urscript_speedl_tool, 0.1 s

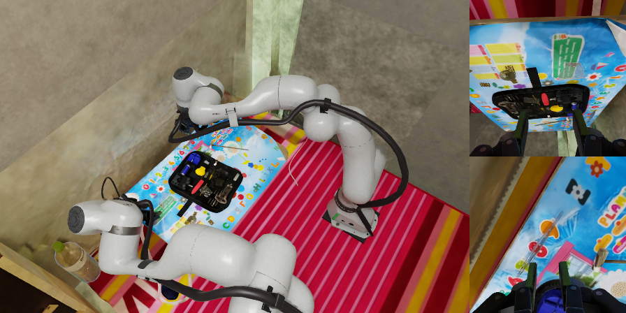R -177 1177 881, 0 100 -2, 100 0 -4, 29. L -286 1097 504, 34 83 45, -80 0 60, 53. Camera 1231, 0 84 55, 100 0 0

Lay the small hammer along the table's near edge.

speedl(in_tool([-0.046, 0.066, 0.002, 0.01, -0.01, -1.57]), a=5) # right
rq_move(173) # right
speedl(in_tool([0.000, 0.000, 0.000, 0.00, 0.00, 0.00]), a=5) # left
rq_move(108) # left
